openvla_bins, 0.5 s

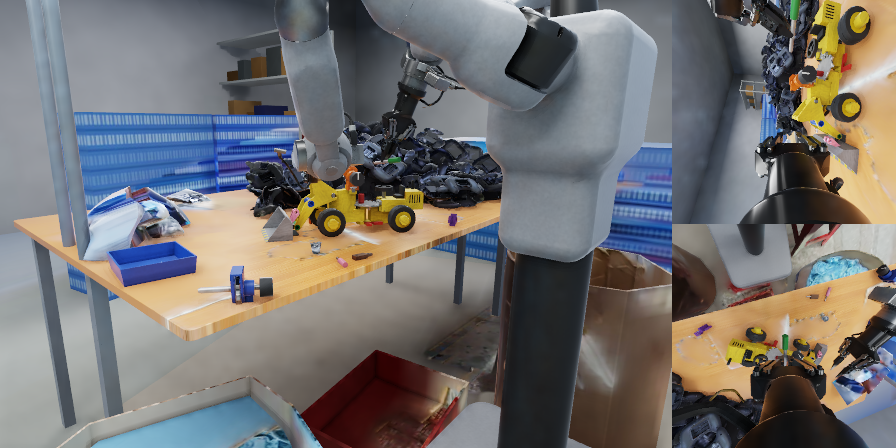R 121 -162 1102, -33 86 39, -82 -5 -58, 7. L -79 -143 1092, -20 -3 98, 11 99 6, 26. Camera 295, 0 -97 -23

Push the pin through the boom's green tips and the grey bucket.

97 96 143 132 175 152 0 142 111 123 134 110 76 78
